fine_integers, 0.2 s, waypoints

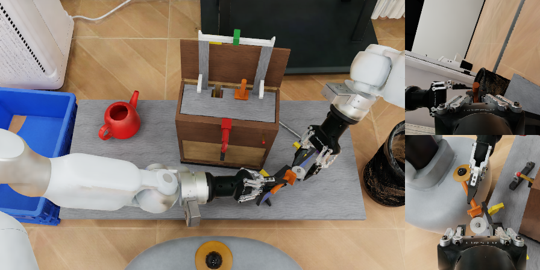R 386 -213 388, -44 40 -80, 87 39 -29, 45. L 350 -166 399, 9 -99 -14, -35 10 -93, 11. Camera 84 27 1233, 43 0 -90, 0 -100 0
38637,-21277,38783,-14557,-20370,-913,4519,34955,-16551,39928,4891,-21954,19468,1064

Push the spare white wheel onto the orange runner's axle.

41133,-22783,40283,-14705,-20367,-992,2790,34958,-15551,40428,5835,-21612,19336,0
